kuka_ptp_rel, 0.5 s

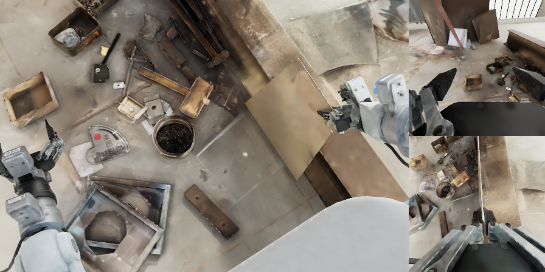R joints -150 36 76 134 78 -24 11, 258 -366 313, 55 12 -82, -2 -99 -16, 3. L joints 77 -78 -31 -114 -11 24 4, 543 209 373, 95 -14 -28, -14 -99 0, 101. Camera 118 28 1201, 25 -15 -96, -53 -85 0

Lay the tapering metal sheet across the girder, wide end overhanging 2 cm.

R: PTP_REL {A1 -0.25, A2 0.02, A3 0.19, A4 0.10, A5 0.03, A6 0.14, A7 -0.02}
R: GRIP(0.0)
